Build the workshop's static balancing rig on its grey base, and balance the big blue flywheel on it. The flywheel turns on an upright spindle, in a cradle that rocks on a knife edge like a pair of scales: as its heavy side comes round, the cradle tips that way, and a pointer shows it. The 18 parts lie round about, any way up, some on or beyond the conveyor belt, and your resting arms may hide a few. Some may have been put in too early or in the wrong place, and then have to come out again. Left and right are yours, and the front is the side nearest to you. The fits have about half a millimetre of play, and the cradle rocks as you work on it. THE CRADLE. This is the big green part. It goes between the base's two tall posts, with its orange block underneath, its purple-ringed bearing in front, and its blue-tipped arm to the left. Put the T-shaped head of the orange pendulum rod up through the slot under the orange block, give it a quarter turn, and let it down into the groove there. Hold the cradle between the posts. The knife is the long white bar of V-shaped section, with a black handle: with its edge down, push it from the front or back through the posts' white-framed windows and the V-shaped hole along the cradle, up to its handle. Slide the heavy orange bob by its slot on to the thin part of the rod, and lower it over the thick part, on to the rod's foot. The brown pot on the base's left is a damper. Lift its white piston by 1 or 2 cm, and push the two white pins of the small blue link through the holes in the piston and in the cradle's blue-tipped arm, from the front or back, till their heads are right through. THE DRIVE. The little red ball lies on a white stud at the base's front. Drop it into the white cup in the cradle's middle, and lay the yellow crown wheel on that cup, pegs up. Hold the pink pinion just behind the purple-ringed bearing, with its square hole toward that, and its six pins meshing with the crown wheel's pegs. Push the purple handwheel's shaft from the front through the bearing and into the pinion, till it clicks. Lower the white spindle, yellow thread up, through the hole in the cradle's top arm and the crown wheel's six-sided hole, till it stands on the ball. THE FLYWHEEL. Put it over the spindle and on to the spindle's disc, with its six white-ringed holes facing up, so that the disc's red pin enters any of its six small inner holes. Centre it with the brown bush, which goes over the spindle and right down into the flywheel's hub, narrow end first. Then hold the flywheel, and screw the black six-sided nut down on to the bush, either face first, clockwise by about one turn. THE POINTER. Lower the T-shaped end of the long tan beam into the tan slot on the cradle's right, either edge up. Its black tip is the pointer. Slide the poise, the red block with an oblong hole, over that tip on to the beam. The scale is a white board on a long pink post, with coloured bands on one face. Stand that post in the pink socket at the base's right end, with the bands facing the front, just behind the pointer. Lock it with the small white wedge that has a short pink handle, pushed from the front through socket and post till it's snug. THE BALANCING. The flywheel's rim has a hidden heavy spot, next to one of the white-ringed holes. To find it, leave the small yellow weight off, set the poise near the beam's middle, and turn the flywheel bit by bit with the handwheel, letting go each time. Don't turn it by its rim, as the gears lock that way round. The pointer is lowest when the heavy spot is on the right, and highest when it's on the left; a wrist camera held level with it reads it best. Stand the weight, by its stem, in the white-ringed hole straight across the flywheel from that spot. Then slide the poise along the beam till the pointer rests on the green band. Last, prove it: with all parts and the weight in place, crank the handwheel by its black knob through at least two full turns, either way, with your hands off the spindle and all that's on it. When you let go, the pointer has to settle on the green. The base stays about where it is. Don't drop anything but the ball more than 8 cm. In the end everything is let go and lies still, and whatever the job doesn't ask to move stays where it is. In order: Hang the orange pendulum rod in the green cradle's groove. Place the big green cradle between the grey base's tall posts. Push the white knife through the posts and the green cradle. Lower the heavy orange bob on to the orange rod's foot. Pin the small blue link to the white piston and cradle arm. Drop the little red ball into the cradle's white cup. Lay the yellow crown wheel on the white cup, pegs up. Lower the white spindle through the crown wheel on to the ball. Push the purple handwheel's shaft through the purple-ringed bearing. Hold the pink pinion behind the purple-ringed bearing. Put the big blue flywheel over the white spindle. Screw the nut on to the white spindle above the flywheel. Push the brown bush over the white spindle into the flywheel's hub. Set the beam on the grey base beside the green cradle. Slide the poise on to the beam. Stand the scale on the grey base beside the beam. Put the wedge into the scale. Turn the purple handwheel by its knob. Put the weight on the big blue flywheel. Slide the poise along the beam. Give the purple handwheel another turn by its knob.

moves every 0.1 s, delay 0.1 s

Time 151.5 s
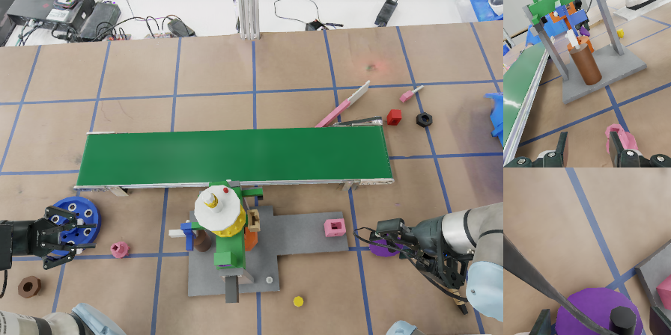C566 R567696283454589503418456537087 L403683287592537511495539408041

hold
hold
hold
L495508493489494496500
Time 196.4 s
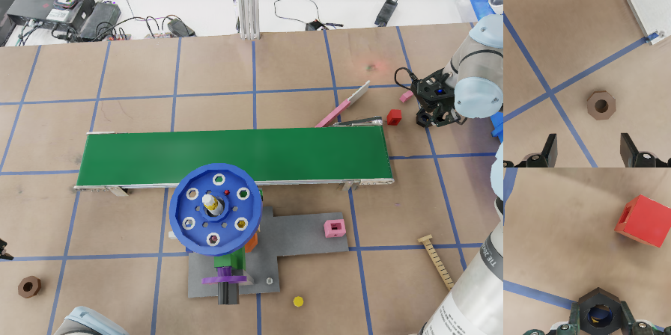C566 R611701372500600500464500593038 L361673263500600500456500410061

L497514486499495500500
L499508492
L500504496
L500502498
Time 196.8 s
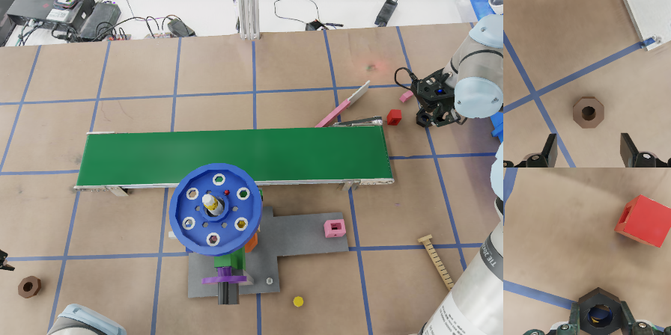C566 R611701372500600500464500593038 L361675261500600500459500409061

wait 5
L500506500
L500512500
L500528500
L500541500
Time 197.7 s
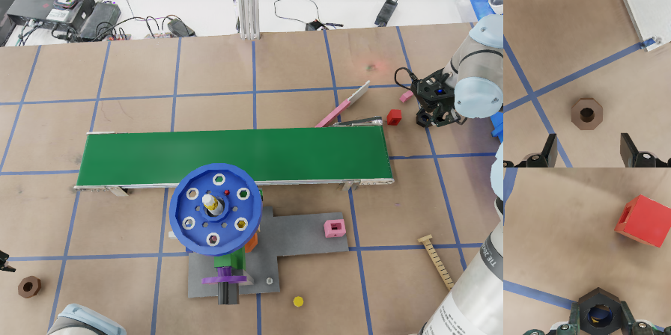C566 R611701372500600500464500593038 L361678260500600499460499409061

L500546500
L500547500
L500544500
L501541500
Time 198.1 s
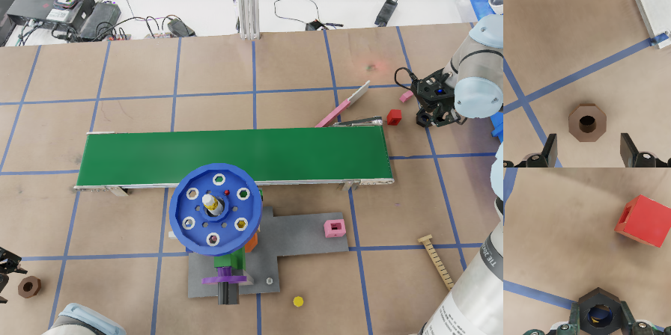C566 R611701372500600500464500593038 L361688260500600499460499409061

L501535500
L501529500
L501520500
L501513500
